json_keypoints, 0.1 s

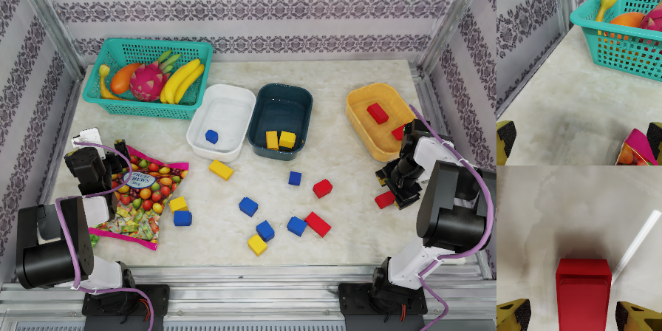R 268 -371 30, 1 0 -100, -91 -41 -1, 57. L 368 409 109, 88 32 -36, 32 -95 -4, 93. Camera -167 2 953, 49 1 -87, 0 -100 -1
{"right": {"points": [266.8, -371.4, 149.7, 303.4, -355.7, 30.2, 233.6, -387.3, 29.2]}, "left": {"points": [262.7, 371.1, 152.0, 386.2, 355.7, 106.2, 349.6, 462.5, 110.8]}}

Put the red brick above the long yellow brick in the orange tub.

{"right": {"points": [261.5, -370.3, 139.6, 295.9, -353.4, 19.4, 224.9, -385.4, 19.8]}, "left": {"points": [262.8, 371.1, 152.2, 386.3, 355.7, 106.5, 349.7, 462.5, 111.1]}}
